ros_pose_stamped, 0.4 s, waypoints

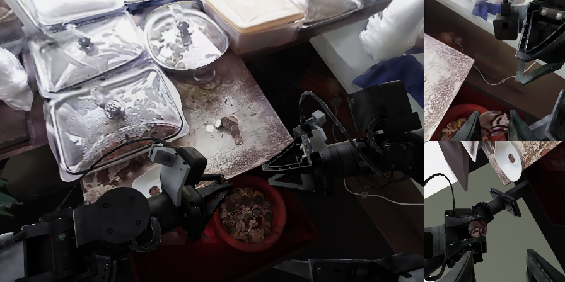R 178 -105 173, -9 92 -38, -35 -39 -85, 41. L 157 -13 173, 49 -81 -33, -68 -59 44, 24. Camera 56 -2 566, 42 1 -91, 2 -100 -1
right_pose: {position: {x: 0.1776, y: -0.1046, z: 0.1735}, orientation: {x: -0.821, y: 0.123, z: 0.137, w: 0.540}}
right_gripper: {position: 0.0411}
left_pose: {position: {x: 0.1568, y: -0.0132, z: 0.1727}, orientation: {x: 0.786, y: -0.221, z: 0.421, w: 0.396}}
left_gripper: {position: 0.0239}

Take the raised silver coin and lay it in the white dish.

right_pose: {position: {x: 0.1720, y: -0.1069, z: 0.1036}, orientation: {x: -0.923, y: 0.054, z: -0.042, w: 0.378}}
right_gripper: {position: 0.0400}
left_pose: {position: {x: 0.1685, y: 0.0311, z: 0.1532}, orientation: {x: 0.888, y: -0.239, z: 0.280, w: 0.276}}
left_gripper: {position: 0.0199}
